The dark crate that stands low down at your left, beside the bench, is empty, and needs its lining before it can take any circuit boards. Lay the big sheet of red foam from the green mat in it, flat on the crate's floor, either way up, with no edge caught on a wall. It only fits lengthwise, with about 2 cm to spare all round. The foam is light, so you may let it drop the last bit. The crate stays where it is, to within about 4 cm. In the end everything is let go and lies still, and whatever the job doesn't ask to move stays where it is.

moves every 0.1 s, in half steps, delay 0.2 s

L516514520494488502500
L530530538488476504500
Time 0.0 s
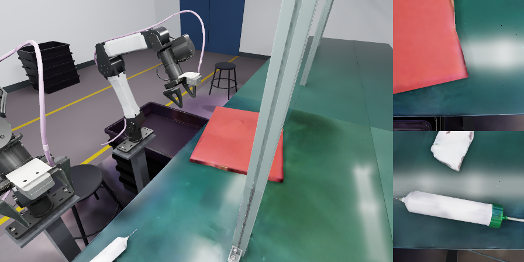C535 R425598318540589478452501412090 L492597436539589477450500413090

L542542554484468506489
L548544556480466506489
L550538548478470504493
L554540546478470504485
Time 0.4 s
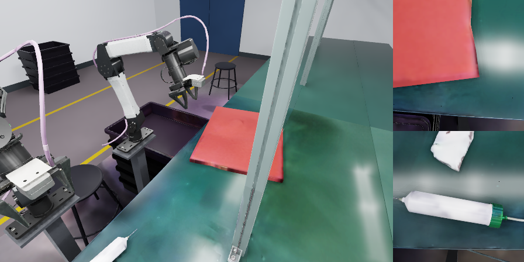C535 R425598318540589478452501412090 L495603443539590480461496408083

L554542546476470504485
L552540546476470502492
L552542548476470502482
L554542548478470502482
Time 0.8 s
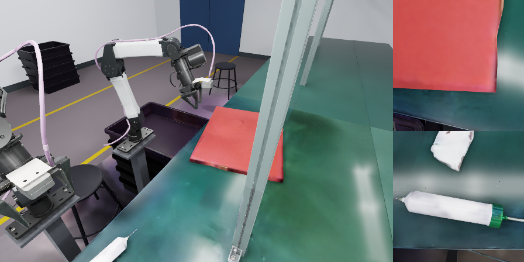C535 R425598318540589478452501412090 L503610453540589479479487403065

L554540548478470502490
L554542550478468502482
L552544552478468502482
L550544550478468502490
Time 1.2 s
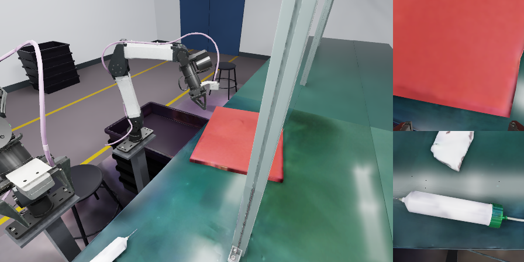C535 R425598318540589478452501412090 L509617461541589479493480402048

L552546552476468504484
L552546552476466504484
L552544552478466504491
L554538552478466500492
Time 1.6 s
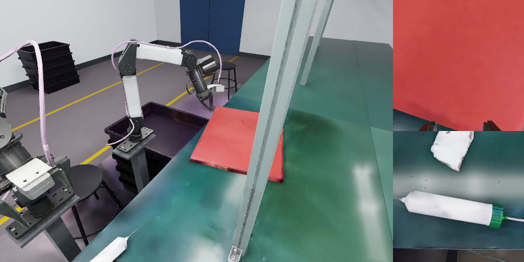C535 R425598318540589478452501412090 L518626471542588478513471405019

L558534554480466498492
L560530556480466498500
L560532558480464498496
L560534558480464500500
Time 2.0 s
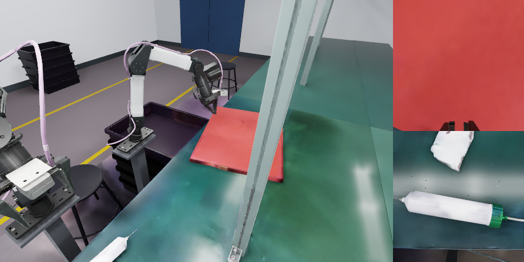C535 R425598318540589478452501412090 L524636480541588478531464412004

L556536556480464500500
L556538556478462500500
L552540554476458502500
L552544554474456502500
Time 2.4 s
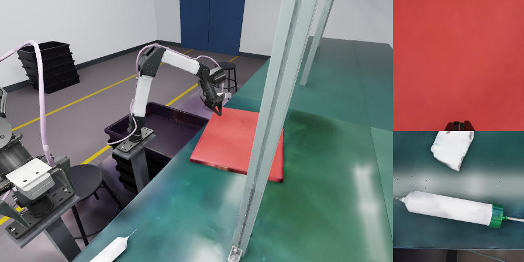C535 R425598318540589478452501412090 L531644489543588479547458422000

L552546554474454502500
L548552552474452502500
L546554550474452504500
L542558546474452504500
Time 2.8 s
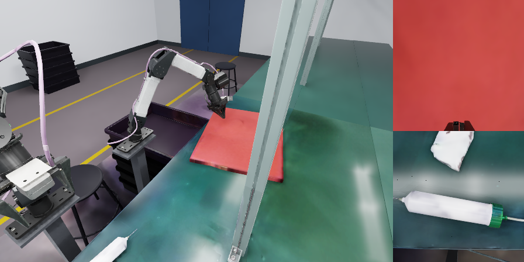C535 R425598318540589478452501412090 L538653497545587479563453438000

L540562544474452504500
L530556532478462502500
L524546524484474500500
L518532516490484498500
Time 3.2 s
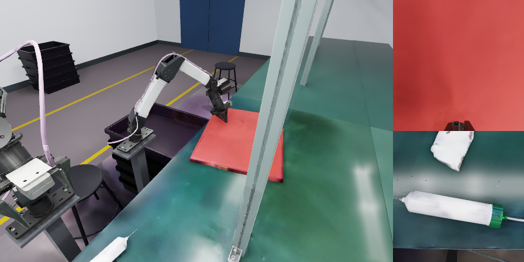C535 R425598318540589478452501412090 L543664503545587481577451459000

L512538512494490500500
L498538510496494504500
L486536506496496506500
L472536504496496508500
